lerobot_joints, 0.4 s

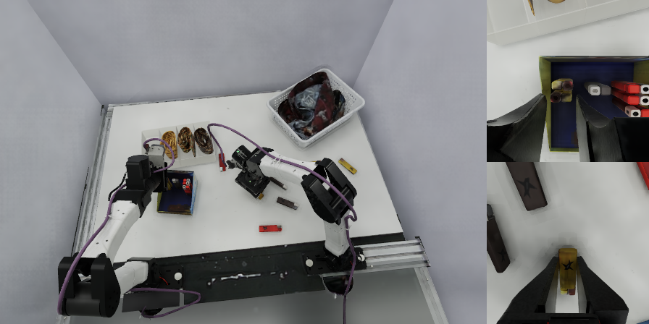R joints 41 111 75 -45 -2 -5, 267 -74 23, 10 13 -99, -72 69 1, 23. L joints -7 69 39 -12 1 2, 322 264 103, 73 -11 -67, -16 -99 -1, 30. Camera -128 -1 987, 48 -3 -87, -9 -100 -2
{"right_j1.pos": 40.6, "right_j2.pos": 111.0, "right_j3.pos": 75.3, "right_j4.pos": -44.7, "right_j5.pos": -1.9, "right_j6.pos": -5.4, "right_grip.pos": 25, "left_j1.pos": -7.3, "left_j2.pos": 69.3, "left_j3.pos": 39.1, "left_j4.pos": -12.2, "left_j5.pos": 1.3, "left_j6.pos": 1.6, "left_grip.pos": 33}

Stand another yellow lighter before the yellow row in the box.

{"right_j1.pos": 37.8, "right_j2.pos": 101.0, "right_j3.pos": 77.9, "right_j4.pos": -42.5, "right_j5.pos": -27.3, "right_j6.pos": -24.1, "right_grip.pos": 13, "left_j1.pos": -12.1, "left_j2.pos": 61.8, "left_j3.pos": 41.9, "left_j4.pos": -13.3, "left_j5.pos": 16.6, "left_j6.pos": 8.3, "left_grip.pos": 72}
